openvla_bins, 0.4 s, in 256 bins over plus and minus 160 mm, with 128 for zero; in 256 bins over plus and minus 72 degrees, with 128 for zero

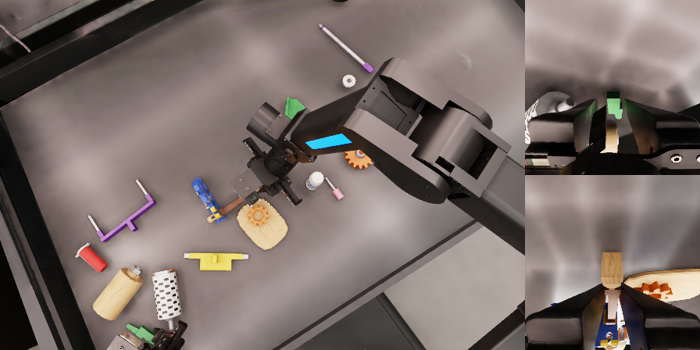R -9 27 753, -39 48 79, 60 78 -18, 13. L -229 343 698, -44 -13 89, -56 81 -16, 33. Camera 767, -1 -19 -98

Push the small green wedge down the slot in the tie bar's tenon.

128 128 128 128 128 128 0 128 128 128 128 128 128 98
